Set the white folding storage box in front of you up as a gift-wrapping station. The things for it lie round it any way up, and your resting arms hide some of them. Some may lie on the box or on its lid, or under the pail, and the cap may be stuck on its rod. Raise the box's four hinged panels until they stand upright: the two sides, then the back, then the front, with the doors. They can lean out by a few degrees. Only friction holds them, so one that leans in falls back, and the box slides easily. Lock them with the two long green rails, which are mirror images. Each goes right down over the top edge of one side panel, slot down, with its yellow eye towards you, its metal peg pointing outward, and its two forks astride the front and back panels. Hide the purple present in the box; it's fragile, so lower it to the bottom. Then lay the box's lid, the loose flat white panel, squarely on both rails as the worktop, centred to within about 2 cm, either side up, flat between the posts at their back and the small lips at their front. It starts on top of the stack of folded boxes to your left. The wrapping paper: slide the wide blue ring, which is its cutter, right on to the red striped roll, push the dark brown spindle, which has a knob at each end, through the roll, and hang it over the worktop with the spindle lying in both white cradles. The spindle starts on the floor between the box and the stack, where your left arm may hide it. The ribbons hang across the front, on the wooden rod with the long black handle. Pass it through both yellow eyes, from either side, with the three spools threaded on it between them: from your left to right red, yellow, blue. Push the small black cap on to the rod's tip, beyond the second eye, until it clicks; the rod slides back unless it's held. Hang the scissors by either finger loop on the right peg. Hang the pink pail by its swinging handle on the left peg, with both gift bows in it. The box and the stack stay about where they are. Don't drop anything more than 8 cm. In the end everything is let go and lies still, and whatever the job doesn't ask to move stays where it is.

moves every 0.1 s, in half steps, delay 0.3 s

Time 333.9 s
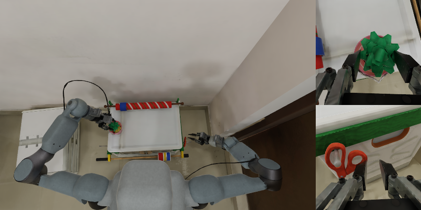C568 R563829318418550528533501594023e632717246 L434785325547588493484500401053e357725252

R519486499 L500528500
R515488499 L499518498e500488504
R516488496 L498516501e498484505
R518488497 L496514500
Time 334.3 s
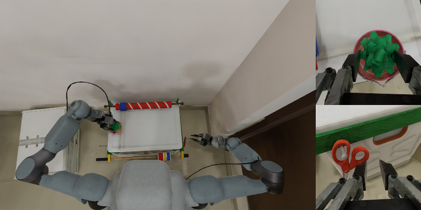C568 R567827316418550528533501594023e633716243 L434793326547588493484500401053e358726253

R515490499 L498510501
R513490499 L499510503
R513490499 L499512503
R515490499 L500512500
